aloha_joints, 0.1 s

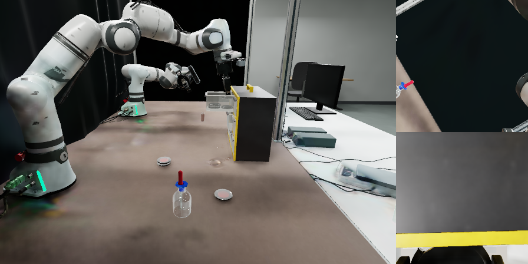R joints 29 43 8 -58 -13 109 39, 671 -99 276, 19 0 -98, -2 -100 0, 62. L joints 52 99 -93 -143 -38 187 71, 425 75 326, 9 -99 8, -50 2 87, 81. Camera 557 -1227 462, -3 95 -32, 100 4 1
[0.904, 1.724, -1.621, -2.501, -0.668, 3.263, 1.245, 0.91, 0.501, 0.753, 0.145, -1.012, -0.221, 1.907, 0.686, 0.70]

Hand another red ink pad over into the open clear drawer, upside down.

[0.904, 1.724, -1.621, -2.501, -0.668, 3.263, 1.245, 0.91, 0.506, 0.772, 0.145, -0.979, -0.228, 1.889, 0.677, 0.87]
